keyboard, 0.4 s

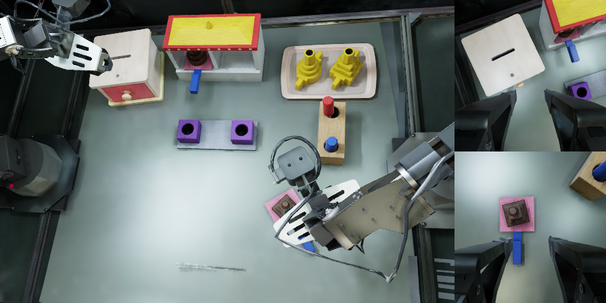R 20 719 145, -16 93 32, 89 0 45, 38. L -383 625 447, 18 91 38, 92 -1 -40, 34. Camera 854, -17 92 35, 98 18 0

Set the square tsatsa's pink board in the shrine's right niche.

R> a9 f67 s24 k1 x1 L> a33 r5 s6 i1 e4 l1 x1
